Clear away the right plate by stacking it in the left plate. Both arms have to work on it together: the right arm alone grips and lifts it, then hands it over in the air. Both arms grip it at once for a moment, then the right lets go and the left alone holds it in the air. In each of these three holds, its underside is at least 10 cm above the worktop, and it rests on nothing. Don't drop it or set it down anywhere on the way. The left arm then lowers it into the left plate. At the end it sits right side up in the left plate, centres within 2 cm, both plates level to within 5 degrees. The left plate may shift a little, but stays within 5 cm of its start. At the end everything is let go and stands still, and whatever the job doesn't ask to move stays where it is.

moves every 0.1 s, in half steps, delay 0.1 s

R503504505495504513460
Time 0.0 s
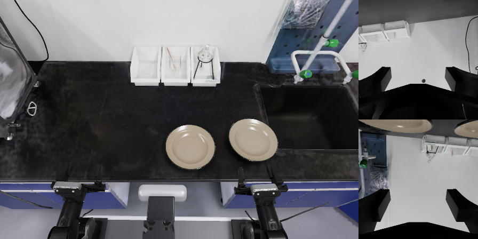C556 R567680324501511599400510500086 L416680328502512599401485504086

R506510513491506527460
R514524529482518562471
R523532542477528589490
R532544551475542613500
R537550553478552622500
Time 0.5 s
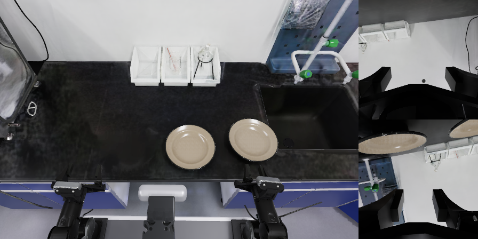C556 R568687327504527596403476510044 L416680328502512599401485504086

R545554551480562623500
R545554547485568614500
R534530537494548579500
R530524534499544567500
R531528536499546567500
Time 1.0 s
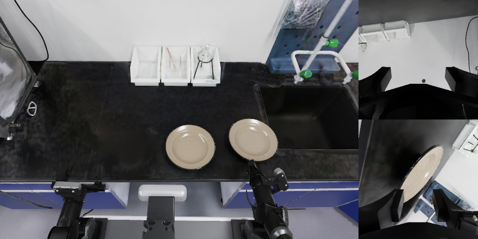C556 R575702333513551585459425552044 L416680328502512599401485504086

R527530533500544564500
R525524532503542556500
R517508530507530537500
R514496529507520523500
R512486525507510510500
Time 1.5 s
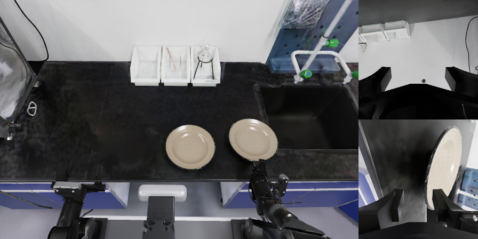C556 R579712335515563576507423563044 L416680328502512599401485504086

R511478523508506503500
R507476523510500497500
R506476522509498496500
R506476522509500496500
R505478520507498496500
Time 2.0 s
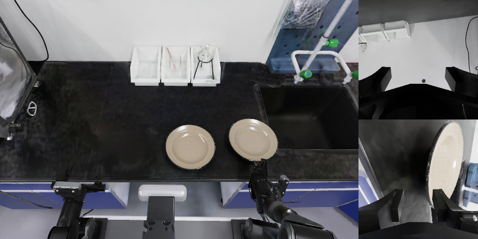C556 R580712336515563576513423562044 L416680328502512599401485504086

R505482515506498495500
R503486510
R503492505
R502494504
R501496502
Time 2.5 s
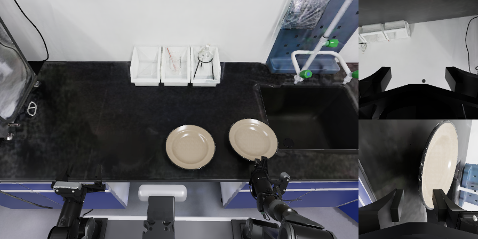C556 R580710338515562577511421561044 L416680328502512599401485504086

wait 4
R500506513
R498516528
R500526545503498501500
R500534555
R500530555504496500500
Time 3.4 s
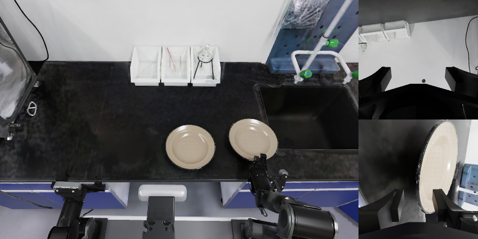C556 R581713343516561578511420560044 L416680328502512599401485504086

R499524552504496500500
R498518537
R496512524
R495506512501496502460
R494502505501496502460
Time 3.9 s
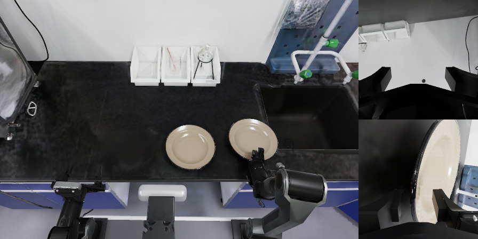C556 R582717351516559579510419558036 L416680328502512599401485504086

R492500502501496502472
R494500501501498502488
R494512492495498503490
R493514490492498502490
R495514489492498502490
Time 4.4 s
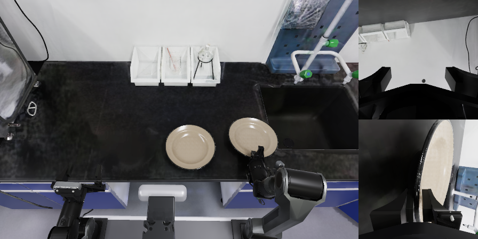C556 R582715353515556582509417555011 L416680328502512599401485504086

R495508489496498502490 L506496504499502494460
R495500489500498500490 L512492505497506486460
R491482491510498497490 L529482515493512468471
R488462490518496496490 L545468523491518449490
R480436492532492493490 L570448533486524427500
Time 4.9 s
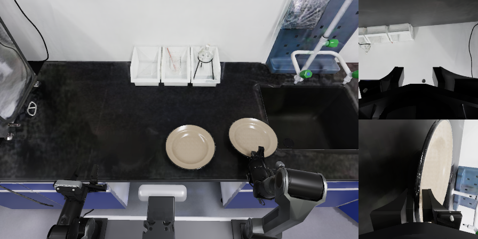C556 R582714353515554583509416553010 L419681328507516598401493508044

R472416494541490493492 L586436543482526413500
R445394496536480496493 L601438546473526409500
R427370505531472496493 L609444549469524409500
R406358513530464498493 L618454545462522414500
R392368511527460500493 L623462542459520417500
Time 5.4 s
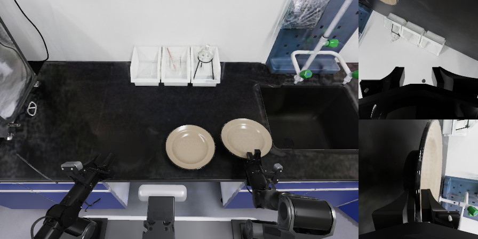C556 R572704348505547588502412547008 L438675336537524590416550521043

R378384511523456502493 L629472535455518426500
R373394509521454503493 L632480529452516430500
R371402510523454506493 L630488519454516438500
R368408509524454508493 L628492511457516445500
R376414510525458510493 L614494502464514453500
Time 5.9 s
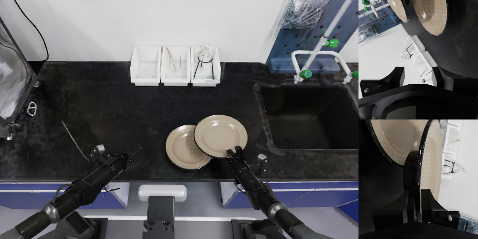C556 R547693345476548584485412546008 L464677341557534575450586500043

R383418511523462511493 L603490496469512460500
R402426514523470511493 L582486495477508467500
R417432516521476512493 L569482495482506473500
R437436517520484514493 L549476496492504479500
R452436519520490514493 L537472498497504484500
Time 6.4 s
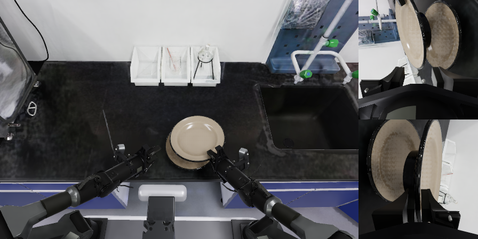C556 R529690342456548576475412541008 L481683340568538563467592480043

R466436521522496514493 L523466502503502487500
R476436523523498515493 L515464504505500488500
R484436526523500515493 L511462504509502491500
R484434526523500515493 L508462503509502491500
R486434527523500515493 L506464504507500492500
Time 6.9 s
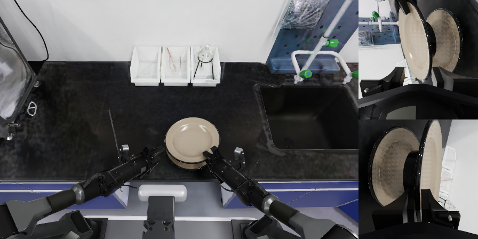C556 R525691341453548574473412540008 L484683339569538561470592477043

R486434527523502515493 L506464504507500492500
R487438524520502514493 L506468504508500494500
R491450518517500512493 L503476501506500495500
R494466510513500509493 L500484500
R495482504507500505493 L500492500
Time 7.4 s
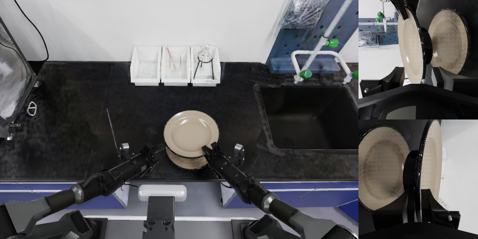C556 R524684344451541577478409534008 L485680340570535562472594480043

R498490501
hold
hold
hold
hold
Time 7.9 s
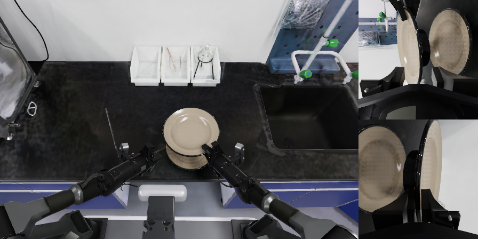C556 R524683345451538579479408532008 L485679340570534563473594480043

L512508507
L524516517
L542528531501502497500
L551536540
L551532540501502497500
L544526536503502496500
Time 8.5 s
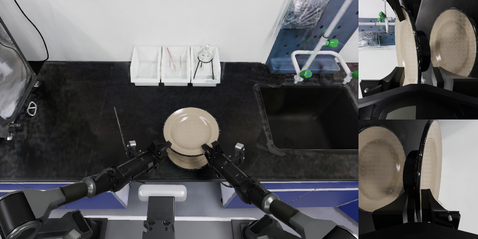C556 R524682345451538579479407532008 L492683345571533563474595480043

L530518525
L520510517
L509504509502500499460
L504500505500500500460
L501500502500500500472
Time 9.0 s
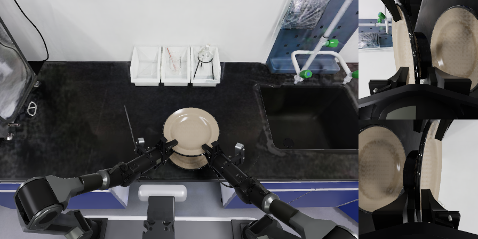C556 R524683345451538579479408532008 L497686349572531562475595482018

L498502501500500500491
L498500501501502502491
L498500501501502502491
hold
hold
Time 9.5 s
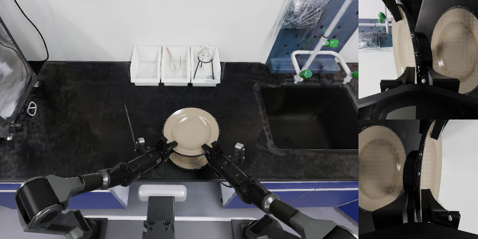C556 R524683345451538579478408531008 L497686349572531562475595481009

hold
hold
R500500500501500502540 L499498498
R500500500501500502540 L499496498
R502504499499500498540 L500492500
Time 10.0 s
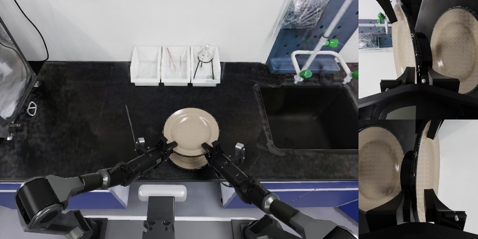C556 R523681345451536579482407531027 L497687349572532562474595481009

R503516496498498492523 L500484500
R510516484497498490509 L501478502505498496491
R516514474496498491500 L502474504505498493491
R530504452499498494500 L502472504505498493491
R540500436501500497500 L502472504505498491491
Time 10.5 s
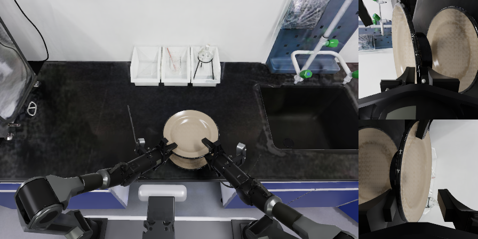C556 R524679343450533580482406528060 L497688349571535561471594480009

R547498428508500503500 L502474504505498493491
R547498428511500504500 L503474505503498492491
R541514438505500502500 L503472505505498491491
R533524448500500500500 L503474505504498489491
R522532467496500495500 L504476505503498492491
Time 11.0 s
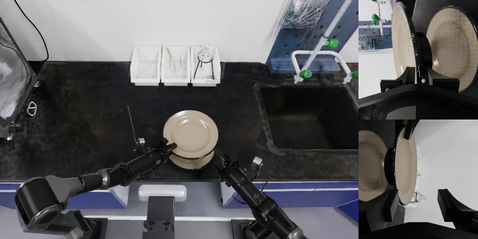C556 R532670330448517583491402515060 L497688349571535561470593481009

R514536480492500493500 L504480505503498492491
R508542489488500490500 L504484503502500495491
R505544496487500491500 L503490501
R503546501486500489500 L503494501
R501546502486500489500
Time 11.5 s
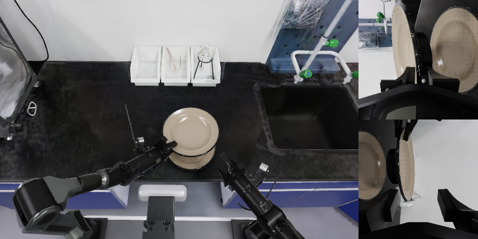C556 R534668326447513584493401511060 L497686349571532562474595480009

R503546501486500489500
R504546503486502489500
R504540503487502491500
R501526502492500493500
R501514502
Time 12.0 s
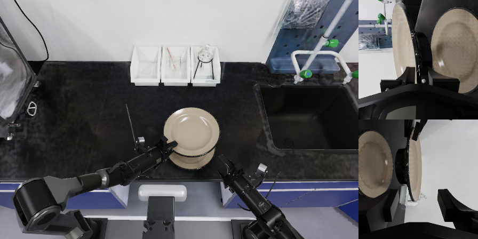C556 R535672326448518583490402515060 L497685349572532561474595481009

R500506500
hold
hold
hold
L500512500
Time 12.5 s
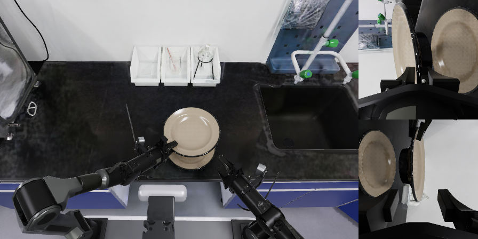C556 R535674326448520583488402516060 L497685349572532562474595481009

L500520500
L502544499497498504491
L502570499495498507491
L501588497494498510491
L500592496492500511491
L499584494495500507491
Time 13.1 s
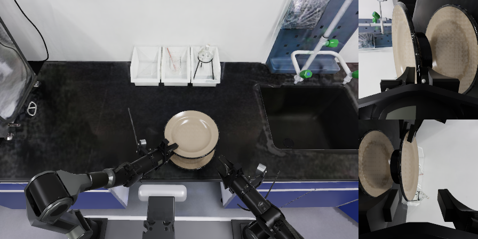C556 R535674326448520583488402517060 L498694350571534562473594480009

L499574494
L499562494
L499554494
L496546493
L496540491
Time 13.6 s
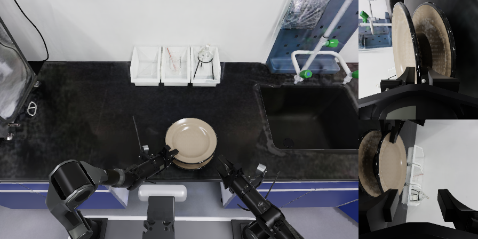C556 R535674326448520583488402517060 L498706350570536561471593479009

L496530491
L496522491
L496516491498500501514
L496512491498500501508
L495512489497500504505
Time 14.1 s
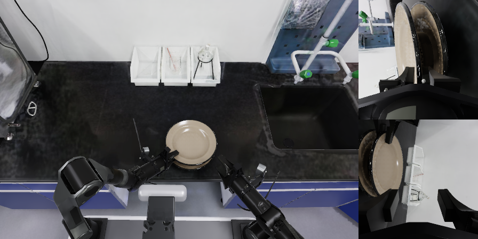C556 R535674326448520583488402517060 L499708351571533562473594480015

L491524487493500508500
L489530487491500509500
L489528487491500509500
L490526489493500508500
L492520493495500507500
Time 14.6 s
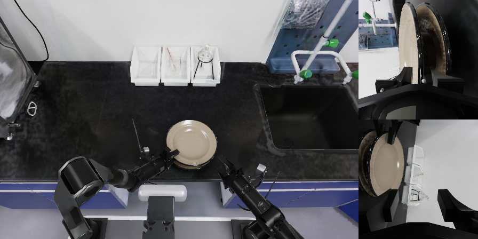C556 R535674326448520583488402517060 L499709350571533562473594481017

L494512496
L497506499
L497504499
L497504499
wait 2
L493500495
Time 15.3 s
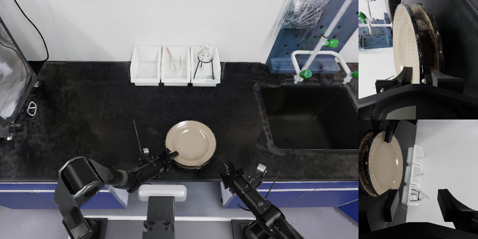C556 R535674326448520583488402517060 L498710349571536561471593479017

L486496489
L476490478
L469486473
L462480468
L459476462
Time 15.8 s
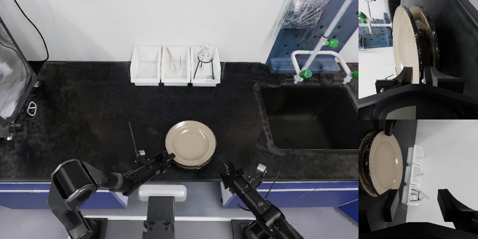C556 R535674326448520583488402517060 L494708346570536561471593478017

L460458464505500493525
L464444468508500489525
L476422478514500484531
L487404486519500480519
L494410492516500483509
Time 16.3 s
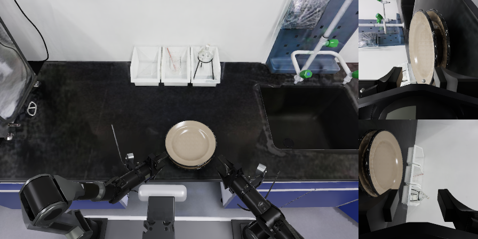C556 R535674326448520583488402517060 L487695340573525564479597485054

L498420496514502487500
L502446499506502495500
L505462502
L506482504
L506496504
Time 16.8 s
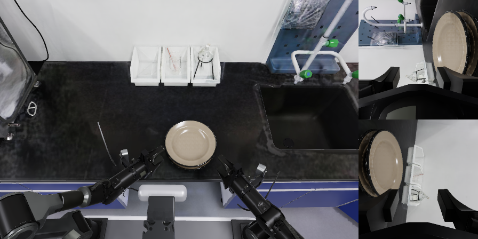C556 R535674326448520583488402517060 L486680339575514565488599492058

L506504504
L506504504
L507502505
L507504505
L506504504
L504506503
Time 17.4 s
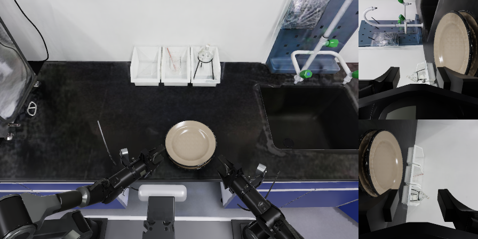C556 R535674326448520583488402517060 L486679339575514565487599493058

L503506501
L503504501
hold
hold
hold
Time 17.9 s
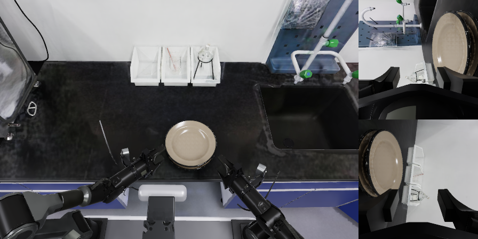C556 R535674326448520583488402517060 L487680339575516564486599492058

hold
hold
hold
hold
hold
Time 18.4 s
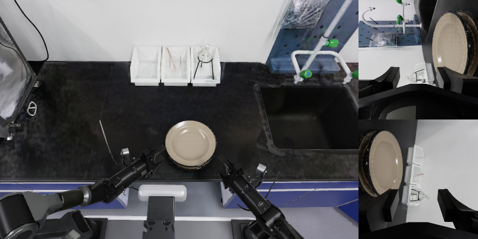C556 R535674326448520583488402517060 L487680339575516564486599492058

hold
hold
hold
hold
hold
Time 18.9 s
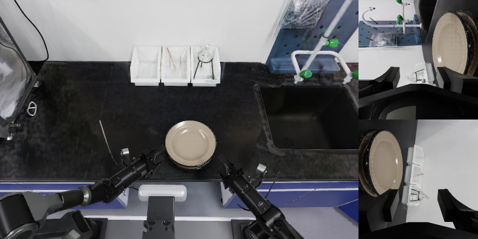C556 R535674326448520583488402517060 L487680339575516564486599492058

done
